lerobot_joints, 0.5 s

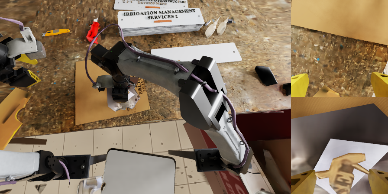R joints 52 140 120 -65 -4 -37, 293 86 30, 0 12 -99, 100 -2 -1, 61. L joints 14 96 92 -84 14 82, 304 347 193, 8 -23 -97, -93 -37 1, 74. Camera 52 3 564, 37 -4 -93, -5 -100 2
{"right_j1.pos": 52.3, "right_j2.pos": 139.8, "right_j3.pos": 119.8, "right_j4.pos": -64.8, "right_j5.pos": -4.3, "right_j6.pos": -36.6, "right_grip.pos": 65, "left_j1.pos": 14.3, "left_j2.pos": 96.4, "left_j3.pos": 92.0, "left_j4.pos": -84.1, "left_j5.pos": 13.9, "left_j6.pos": 82.1, "left_grip.pos": 78}

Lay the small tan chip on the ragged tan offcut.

{"right_j1.pos": 52.2, "right_j2.pos": 140.4, "right_j3.pos": 119.8, "right_j4.pos": -65.2, "right_j5.pos": -4.1, "right_j6.pos": -36.2, "right_grip.pos": 79, "left_j1.pos": 14.3, "left_j2.pos": 96.4, "left_j3.pos": 92.0, "left_j4.pos": -84.1, "left_j5.pos": 13.9, "left_j6.pos": 82.1, "left_grip.pos": 78}
